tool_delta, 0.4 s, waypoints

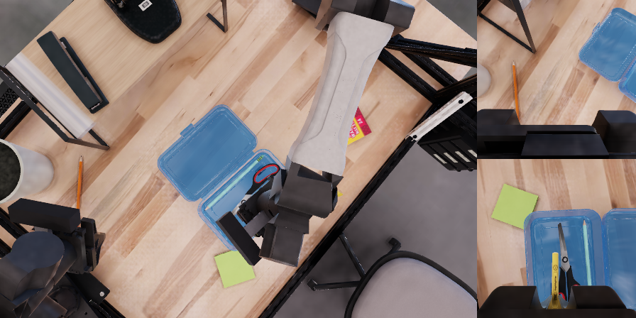R 69 650 -43, -28 94 -19, -62 -2 78, 7. L -281 605 -115, 12 88 47, 98 -4 -18, 37. Camera 723, 1 100 6, 100 -1 0

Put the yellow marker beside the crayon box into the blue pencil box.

R507487505506500493493 L468449514509504492501
